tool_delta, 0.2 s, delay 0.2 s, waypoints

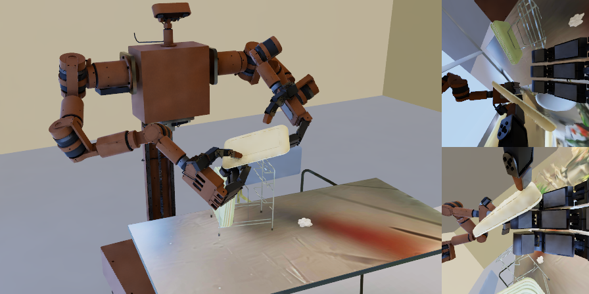R 66 576 1468, 61 -51 61, -39 -86 -33, 0, tips -140 -61 121, -117 -78 111, -71 -82 96, -51 -106 83. L 166 523 1617, -89 28 -37, 23 96 18, 53, tips -135 58 130, -147 119 129, -122 145 128, -96 168 116. Camera 939, 0 34 94, 100 0 0

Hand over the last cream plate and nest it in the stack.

R500498498500500500500t500500500i500500500m500500499r500500499 L482493526500500500499t499499500r500500500
